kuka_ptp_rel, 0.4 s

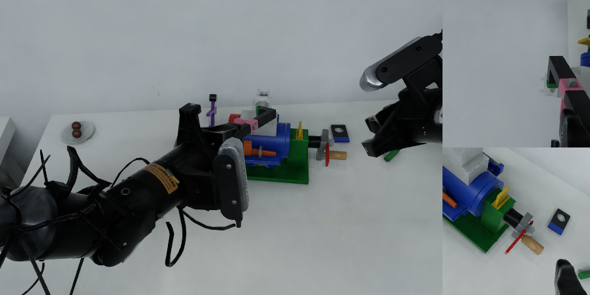R joints 19 80 -46 -16 12 -3, 373 -187 195, 73 19 -66, 44 -86 24, 23. L joints -36 97 -37 3 -44 73, 355 23 190, 78 -60 -19, -29 -7 -95, 14. Camera -12 20 547, 69 4 -72, 0 -100 -5

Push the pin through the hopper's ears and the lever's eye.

R: PTP_REL {A1 -3.42, A2 14.26, A3 -19.93, A4 33.38, A5 17.26, A6 -16.69}
R: GRIP(23.8)
L: PTP_REL {A1 -6.20, A2 3.46, A3 -6.32, A4 -25.27, A5 -2.85, A6 -9.37}
L: GRIP(0.0)
